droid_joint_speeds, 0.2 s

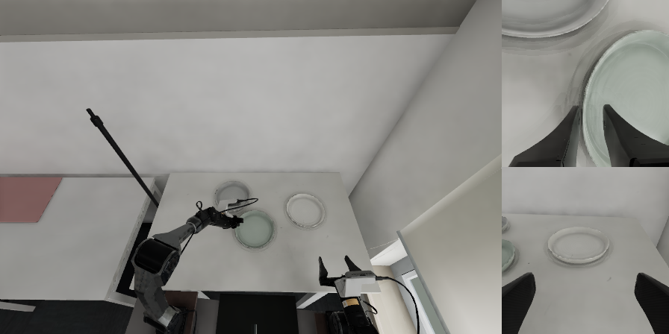R joints 5 0 2 0 18 0, 176 -283 147, 96 7 -25, 7 -100 0, 88. L joints -21 107 -60 -41 28 13, 361 95 40, 27 -39 -88, -8 -92 38, 19. Camera -41 -6 921, 65 3 -76, 3 -100 -2

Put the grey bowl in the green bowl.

[0.00, 0.00, 0.00, 0.00, 0.00, 0.00, 0.00, 0.15, -0.15, -0.25, 0.40, 0.35, -0.50, 0.78]
